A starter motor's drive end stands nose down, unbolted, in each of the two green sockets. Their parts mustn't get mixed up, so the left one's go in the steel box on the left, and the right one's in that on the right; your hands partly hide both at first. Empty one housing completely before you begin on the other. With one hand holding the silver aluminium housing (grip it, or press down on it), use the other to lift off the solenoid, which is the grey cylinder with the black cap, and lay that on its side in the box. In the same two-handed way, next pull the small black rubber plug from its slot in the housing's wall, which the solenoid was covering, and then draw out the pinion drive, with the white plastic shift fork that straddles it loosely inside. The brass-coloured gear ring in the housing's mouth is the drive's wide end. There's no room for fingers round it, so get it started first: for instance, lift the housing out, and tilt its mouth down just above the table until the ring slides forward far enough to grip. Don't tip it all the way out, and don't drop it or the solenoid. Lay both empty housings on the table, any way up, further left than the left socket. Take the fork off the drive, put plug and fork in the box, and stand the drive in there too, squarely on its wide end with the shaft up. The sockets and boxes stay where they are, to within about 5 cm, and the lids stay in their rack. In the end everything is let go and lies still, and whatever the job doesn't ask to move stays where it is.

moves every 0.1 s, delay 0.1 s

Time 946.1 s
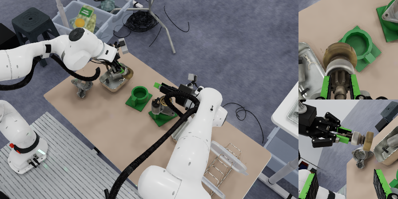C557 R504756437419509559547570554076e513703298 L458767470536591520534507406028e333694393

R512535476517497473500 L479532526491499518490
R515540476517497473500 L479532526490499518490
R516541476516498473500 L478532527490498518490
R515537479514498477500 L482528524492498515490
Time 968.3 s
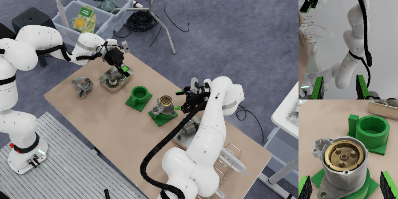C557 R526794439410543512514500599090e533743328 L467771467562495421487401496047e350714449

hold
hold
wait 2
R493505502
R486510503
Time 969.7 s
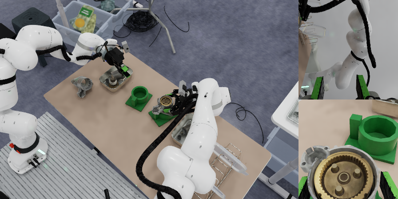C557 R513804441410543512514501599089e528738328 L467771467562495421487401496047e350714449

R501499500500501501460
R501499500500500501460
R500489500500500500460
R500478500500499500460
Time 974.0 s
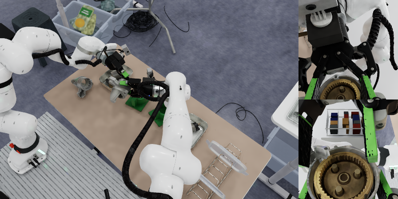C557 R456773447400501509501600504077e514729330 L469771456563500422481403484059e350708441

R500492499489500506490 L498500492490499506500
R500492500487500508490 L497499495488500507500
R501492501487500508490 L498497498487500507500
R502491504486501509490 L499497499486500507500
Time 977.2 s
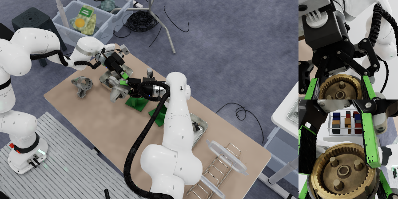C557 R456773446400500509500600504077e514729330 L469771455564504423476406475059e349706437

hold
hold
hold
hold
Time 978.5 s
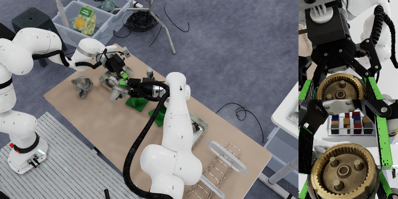C557 R456773447400500509501600504077e514728329 L469772454562500422481403485072e350707439

L499500501499500501460
L499501500500500500460
L500501499500500500460
L500501499500500500460
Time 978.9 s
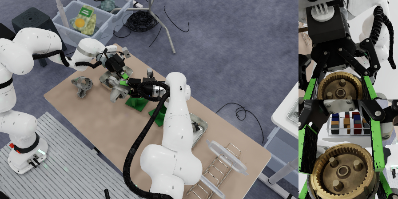C557 R456773447400500509501600504077e514728329 L469772454562499421482403487062e350708440

L500501499500500500460
R498499503504500497490 L498498502503500498490
R496499505509500494490 L496496504506501496490
R491499509515501490490 L491492508511501493490
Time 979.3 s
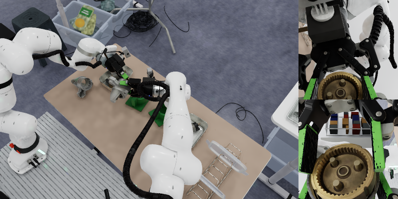C557 R456773447400502509503600508077e513728329 L469771454562500421480403484062e350707439

R488500511520501487490 L489490510514502491490
R487500512521501486490 L488489511515501491490
R488500511521501486490 L489489511515501491490
R489501511521501486490 L489490510516501491490
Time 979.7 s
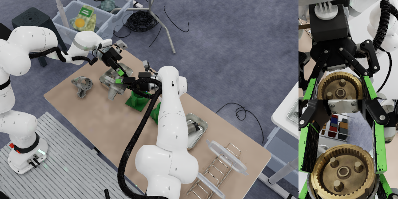C557 R452772452402517514520591535077e509725329 L464767458560508421466412465062e348705436

R489502511521501486490 L489489509516501491490
R489501511521501486490 L489488509517500489490
R489502511520501486490 L488488509518500488490
R489502511520501485490 L487489508519500487490
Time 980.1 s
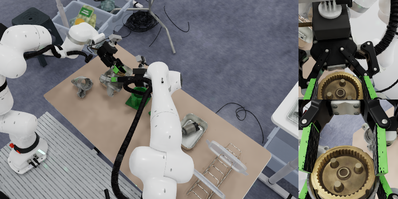C557 R449770458407529524537571560077e505721327 L459762461561519423453431446062e345701430

R489501512521500485490 L487488508520501487490
R491502512520500486490 L488488507520500487490
R491502512519501487490 L489489507519500488490
R493508507515501489490 L493486506514500491490
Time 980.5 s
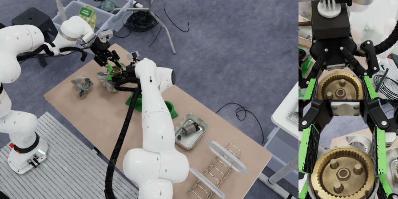C557 R445769464414537535549542576077e500718325 L454758464564530429441460430062e343698422

R494513503511500492490 L496483506509500493490
R496519498505499495490 L501480506503500496490
R498522497502500497490 L502479507
R497526494 L504475508
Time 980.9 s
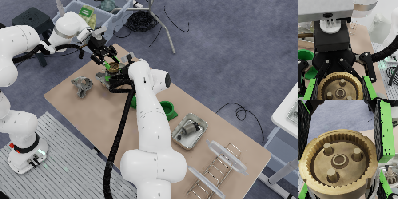C557 R443772466418540541553528580077e498717324 L452753465566533433438473426062e342696417

R496529493 L505471509
R500532485500497495490 L506474509499499501490
R504532478500496492490 L506478509499498501490
R508536460499491484490 L508488510500495504490
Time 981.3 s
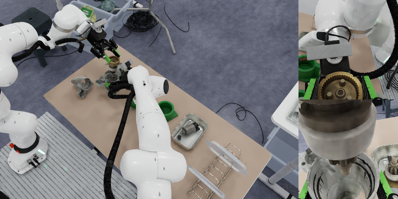C557 R442782462418542540553527580077e498716323 L453744468566534433439472426062e342696417

R510540447498488477490 L510493511500493506490
R501539446497486473490 L512495511500492506490
R492535454497486473490 L512494510500493506490
R477531468497486473490 L511495512500492507490
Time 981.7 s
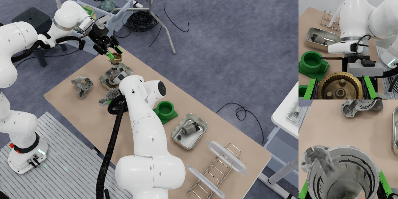C557 R443796443429566525545514588077e494710316 L457743471569539439448468421062e342696416

R472527476497486472490 L511493512500492507490
R458517490498486472490 L511493512500492507490
R449512498498486472490 L511494511500492507490
R445507509498488476490 L510494511500493506490
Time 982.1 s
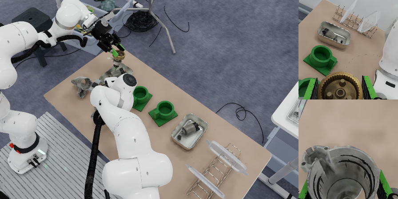C557 R427804434455589510530504595077e484710317 L461742475570547447461463416062e342696415

R450505514498489478490 L509494510500494505490
R465506516498492484490 L506495508499496503490
R475510513499494488490 L506495506499497502490
R492520508500496494490 L504496504
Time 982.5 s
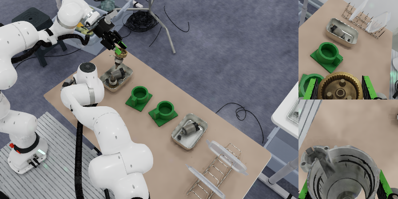C557 R406806438478597503518501598077e470722327 L463742478570552451469461413062e343696415

R502526503501498497490 L503495503
R506523500 L502495503
R504516500 L502496503
R502509499 L501496503
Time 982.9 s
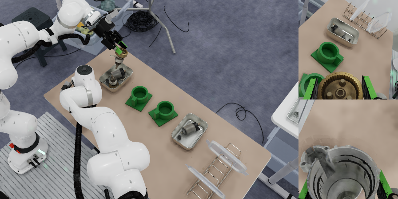C557 R405814439480598503518501598077e468727330 L464741478570553452470460413062e343696415

R501508500 L501498501
R501508500
R502505500
R502503500501498498490
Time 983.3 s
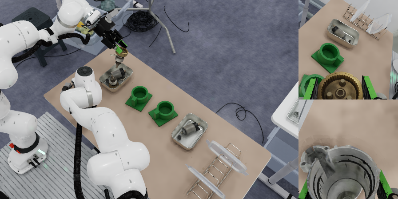C557 R405815439480598503518501598077e468727331 L464741479570553452470460413062e343696415

R502503500501498498490
R502503500500498498490
R502504500500498498490
R502503500
hold
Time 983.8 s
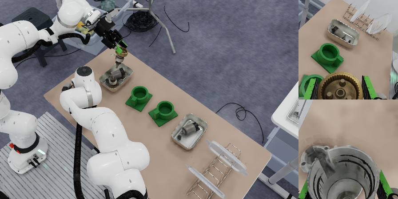C557 R405816439481598502516501599077e468727331 L464740479570552452470460413062e343696415

hold
hold
hold
R501501500500499500514
R501500500500499500514
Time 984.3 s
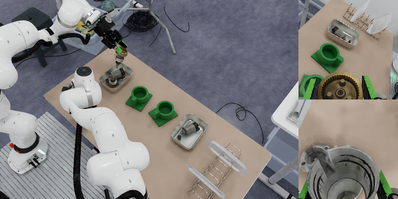C557 R405816439481598502516501599077e468727331 L464740479570552452470460413062e343696415

R501490500500500500514
R501480499500500500509
R501465498
R501458498
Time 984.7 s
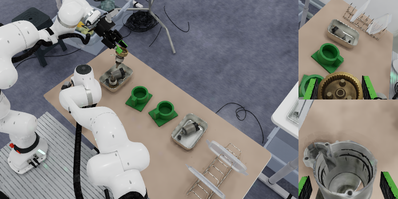C557 R406810439482598503515500599090e468726329 L464740479570552452470460413062e343696415

R508458497500498498500 L504502498
R515461494501496495500 L508505496500499501490
R535468491503490488460 L520511490500497502490
R549472488505486482460 L527517486501496503490
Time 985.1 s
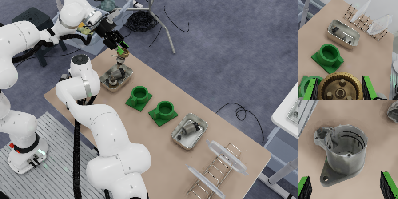C557 R412793438488599504510497599089e469720325 L467742478570553453472460413062e344696416

R556476489506484480460 L530520483501496504490
R552476491506484480461 L527520485501496505490
R551476496506484479471 L523518487500496505490
R550476500506484479480 L523518486500496504490
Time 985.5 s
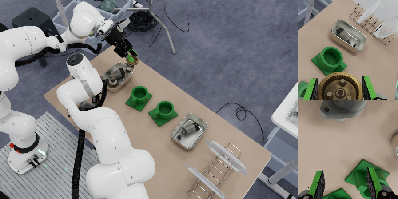C557 R435781435515598514484489598055e472711315 L479749471570557457479459411062e346697415

R548475505506484480489 L520518485501496504490
R548475509506483480500 L518518486501496505490
R546475513506483480500 L514517486501496505490
R544475515506484480500 L513518487501496504490
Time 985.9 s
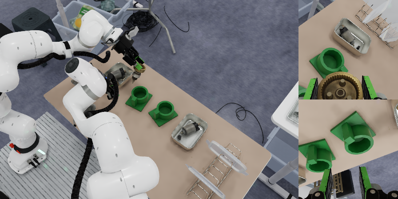C557 R455769438539587529457489590040e475705307 L487756465569561461487457411062e349697415

R538477518506485482500 L509517488501497504490
R532480518505487484500 L507514489501497504490
R521487514503491489500 L504508494501498503490
R514492509502494493500 L502506496
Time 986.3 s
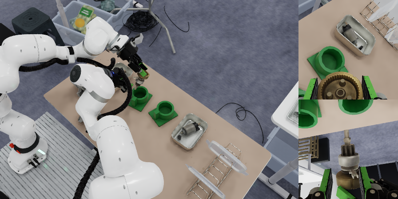C557 R471760445552573545438496578040e478702303 L491762460567565464494457410062e350698415

R504496505501497497500 L500504498
R501500501 L500503500
hold
hold
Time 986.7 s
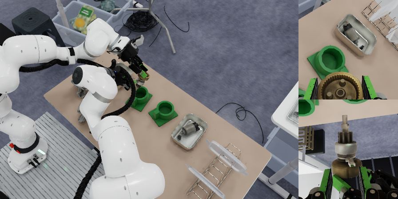C557 R473758446553570548435498576040e479701302 L492763459567565465494457410062e351698415

hold
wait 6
R504504504499502499500
R507508508498503499500
R510512513498504498500
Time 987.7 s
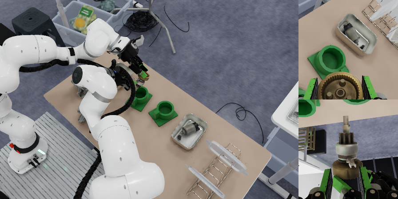C557 R474759447555570546436499577040e478702304 L492763459567565465494458410062e351698415

R510511514498504498500
R509508511498504498460
R506506509498503498460
R504503504499502499463
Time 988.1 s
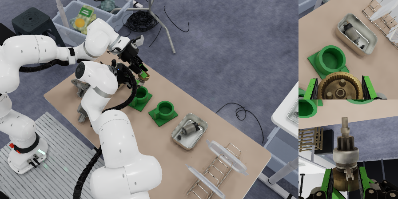C557 R478764452559570540441503581033e477707311 L492763459567565465494458410062e351698415

R501500501500500500472
R500498499500500500481
R500499499500500500490
R493494495500500500491
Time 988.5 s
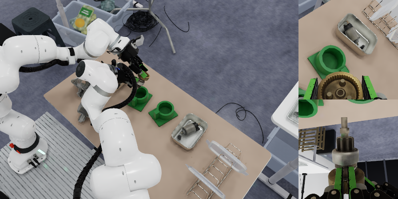C557 R478764452560570539442504581009e476707312 L492763459567566465494458410062e351698415

R486488491500500500491
R485484483500502500491 L500500500499499501490
R490485479501505501491 L500500500498498501490
R511495471503515503491 L500502499495497502490
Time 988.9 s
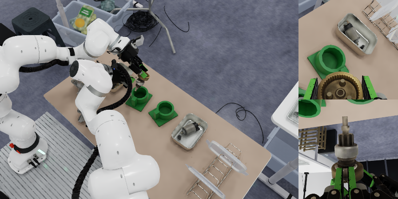C557 R474760448560570538444503583009e476706310 L491763459567566465495457410062e351698415

R527502464505523505491 L500503499492495504490
R537507460506528505491 L500505499490494505490
R538508460508530506491 L501504500490494506490
R538509461507532506491 L501504499489494506490
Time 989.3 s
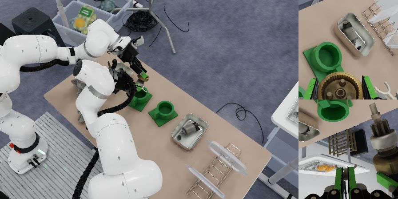C557 R485760433566572522477492597009e477703305 L491765459566565463505447415062e351698416

R538510464507531507491 L502504499489494506490
R538511467507531507491 L501505499489494505490
R537513469508531507491 L501505499489493506490
R536514472508531506491 L501504499489493506490
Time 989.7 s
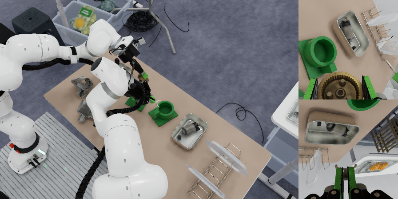C557 R502764418564577498525481595009e481701302 L491767458564565458518435426062e352699418

R535515475507531506491 L501503499489494505490
R534517477507531507491 L501504500489494505490
R534518480507532507491 L501504500489494505490
R534519484508531507491 L502503499489494506490
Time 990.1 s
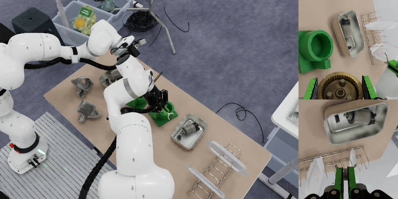C557 R517771408551584480568476569009e486701303 L491770458563563455530426439062e353700420

R532520486508531507491 L501503498489493506490
R532521490508531507491 L501504499489493506490
R532523492507531507491 L500505499489494505490
R532525496507531507491 L501504498489494505490
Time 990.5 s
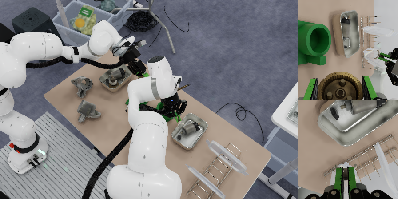C557 R532779402530591470594478527009e492702305 L491772458562561451542421455062e354701422

R531525498508531507491 L501503499489493505490
R531525501508531507491 L502503498489494505490
R530527503508531507491 L502504498488494505490
R529528506507530506491 L501505500489494506490
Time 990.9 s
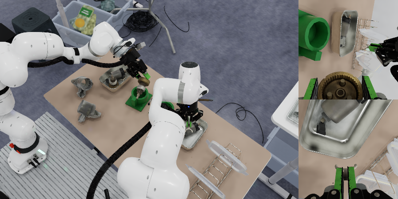C557 R547792401503596473596489472009e499706309 L491774457562558447553419475062e355702424

R528527508507529506491 L501503500490494505490
R521527508506522505491 L506503495487493506490
R517528508505517504491 L510505491484491507490
R507533505503509501491 L519510486480488510490
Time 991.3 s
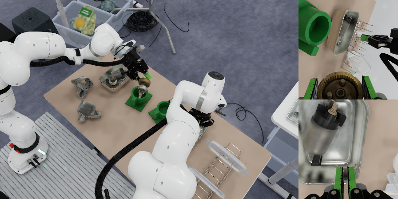C557 R556802403490598482582498443009e504709313 L492776456563554444561421492062e356703426

R502535503501503500491 L526510482476485513490
R499531501 L527510481477486512490
R500523501 L523508485481488510490
R501513500 L514503492487491506490
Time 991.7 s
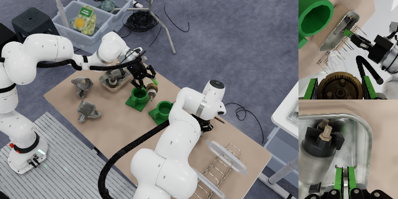C557 R557815404488598484579499438009e506712317 L501781448565547441572437529062e361706430

R500508500 L510501494491494504490
R500503500 L506500497495497502490
L502500499
L501498501
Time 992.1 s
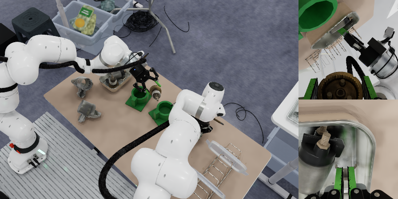C557 R557818404488598484579499438009e506713318 L504782446567545441573445540062e363708431

hold
hold
hold
hold
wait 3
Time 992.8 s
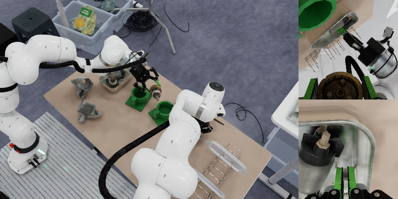C557 R557818404488598484579500438009e506713317 L505781446567544441573445541062e363708431

R500500500500500500514
R500500500500500500509
R500495500500500500509 L505503496495497502490
R500489501 L510505492491495505490
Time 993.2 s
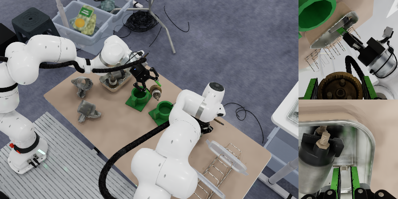C557 R557818404488598484579500438018e506712317 L505782446567544440573447544062e364708431

R500478500 L519509486484490508490
R500471499 L526511482478485512490
R499467499501500501500 L526512481478485512490
R497466500502500501500 L524511483480487510490
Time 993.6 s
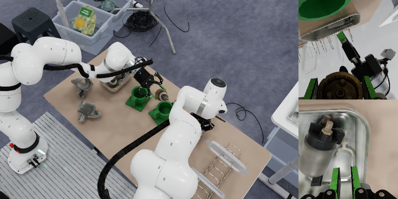C557 R557809404488598485579500439018e506710314 L512786440571538441570471565062e367711433

R490461502507500505500 L515504492487492506490
R483454505512499508500 L508503496494496503490
R475444509519498512536 L503501499498498502490
R469439512523498514536
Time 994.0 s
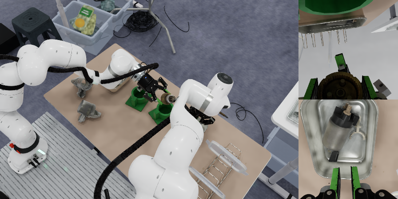C557 R552790406480598499579516441019e504705306 L518788436574534442565489576062e371713433

R463443521526498515534
R461449526526497516524
R465465529523498514516
R471475528519498511507
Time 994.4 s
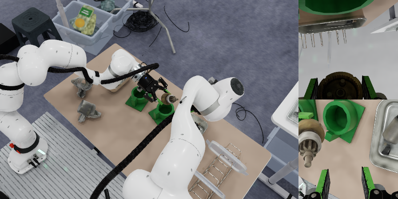C557 R537766415459585532573552456050e502698293 L518788436574534442564489576062e371713433

R477499524511499506500
R479515521504500503500
R485523517
R488519515
